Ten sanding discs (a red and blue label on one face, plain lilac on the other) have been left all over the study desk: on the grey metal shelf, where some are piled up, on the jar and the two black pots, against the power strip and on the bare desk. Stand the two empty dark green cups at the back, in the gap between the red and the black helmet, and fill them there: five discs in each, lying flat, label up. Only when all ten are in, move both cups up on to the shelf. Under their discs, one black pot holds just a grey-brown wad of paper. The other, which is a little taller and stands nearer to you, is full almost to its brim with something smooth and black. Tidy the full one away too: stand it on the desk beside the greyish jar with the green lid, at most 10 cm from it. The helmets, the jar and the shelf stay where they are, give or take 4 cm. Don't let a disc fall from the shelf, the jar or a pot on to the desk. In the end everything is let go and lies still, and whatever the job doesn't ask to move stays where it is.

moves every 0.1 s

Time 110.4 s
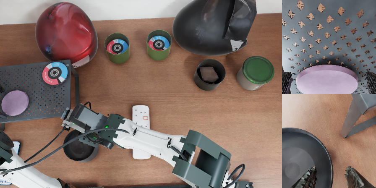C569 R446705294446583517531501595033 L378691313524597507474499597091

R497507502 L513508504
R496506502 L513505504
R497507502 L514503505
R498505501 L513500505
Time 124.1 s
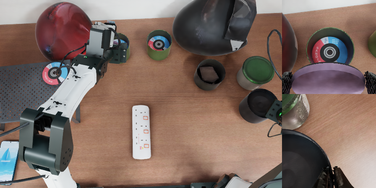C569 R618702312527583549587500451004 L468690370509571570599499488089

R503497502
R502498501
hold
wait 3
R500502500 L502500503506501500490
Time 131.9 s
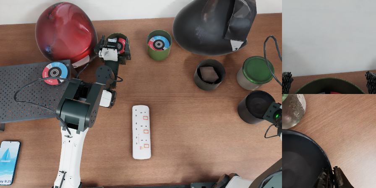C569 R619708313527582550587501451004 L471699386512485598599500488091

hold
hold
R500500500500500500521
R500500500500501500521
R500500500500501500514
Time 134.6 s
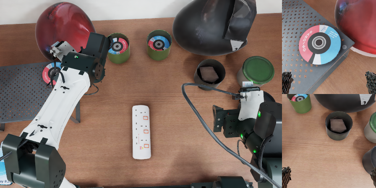C569 R560661302493567574600501509091 L433676338441574533556509582091

R499484498504503500500 L464506515493458461500
R504487498504504499500 L470510518495460461500
R502487498504502499500 L472513517497462462500
R501487498504502499500 L482522516499472470500
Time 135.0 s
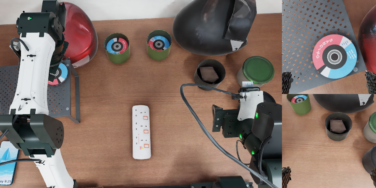C569 R560660302494566575600501506091 L419673341463593506519501598091

R501488498503501499500 L491529514500480477500
R501490499 L502526509498490486500
R501494499 L505520506498494491500
R500498499 L502516505498496495500
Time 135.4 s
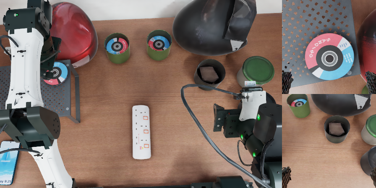C569 R561657301496564576600500505091 L419677343476597504508498600091

L499514504497497497500
L498514503497498498500
L497514504497498499500
L497513502497498499500
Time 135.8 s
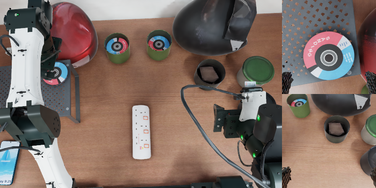C569 R561657301496564576600500505091 L419679343478597503507499600091

L497508502
L498502501
hold
hold
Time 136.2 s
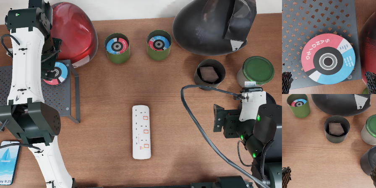C569 R561657301496564576600500506091 L418681343478598501506500600091

hold
L491506501500500497500
L482513502500500495500
L474519502499501492500
L475524500497503491500
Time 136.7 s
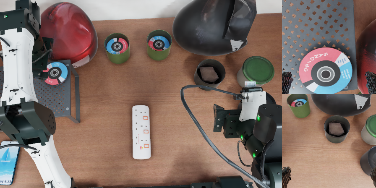C569 R560657301496564576600500506091 L411682344483598503501497600091

L486523499496505493500
L497524500497505494500
L505524500497506494500
L505525498497505494500
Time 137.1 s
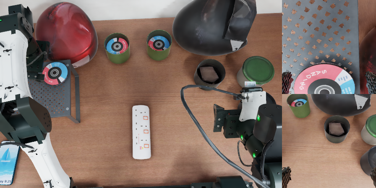C569 R560657301496564576600500506091 L408688345488599502502498600091

L503520497497504496500
L506514496497503497500
L509508497498503498500
L512507497499503499500
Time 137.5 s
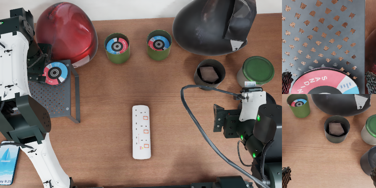C569 R560657301496564576600500506091 L409692345491600501503499600091

L514506497499504499500
L514502497499503499500
L516498498500503500500
L516498498500503500500
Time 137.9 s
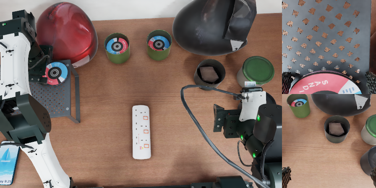C569 R560657301496564576600500506091 L409694344491600500503500600091

L515498498500503500500
L512498497500503499500
L511498497500503499500
L509498498
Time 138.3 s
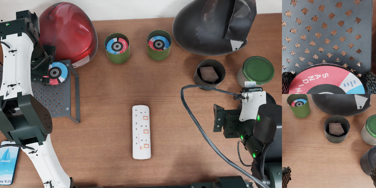C569 R560657301496564576600500506091 L412694344491600500504500600091

L506498499
L502498499
hold
hold
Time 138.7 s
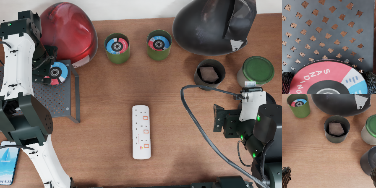C569 R560657301496564576600500506091 L413694344492600500505501600091

L499498501
hold
hold
L499498501
L499498501
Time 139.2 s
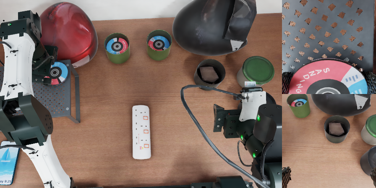C569 R560657301496564576600500506091 L413694344493600500505500600091

L499498500
L499498500
L499498500
L499498500
L499498500
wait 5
L499500500500500501481
L499500500500500501481
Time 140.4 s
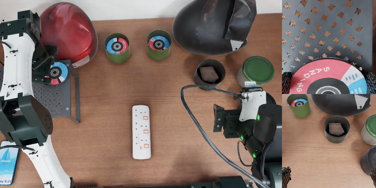C569 R560657301496564576600500506091 L413693344492600500506500600089

L499500500500500501483
L499500500500500501484
L499500500500500501484
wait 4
L500493500
L500485500
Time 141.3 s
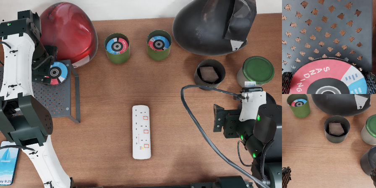C569 R560657301496564576600500506091 L413692343492600500506501600089

L501477501
L502475504502502501490
L517483498501511503490
L532490493500520505490
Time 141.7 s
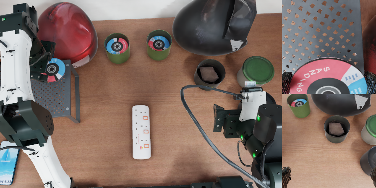C569 R560657301496564576600500506091 L415685343489599502511499599089

L553491485500533508490
L565487482503542511490
L571490488505548513490
L571494497506550515490
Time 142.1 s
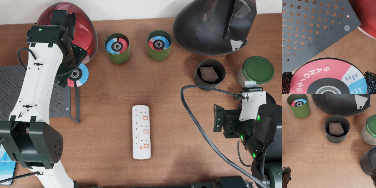C569 R560657301496564576600500506091 L439680339483597517553495585089

L568504512506548515490
L565510521507546516490
L562513529508544514490
L560515532509543514490
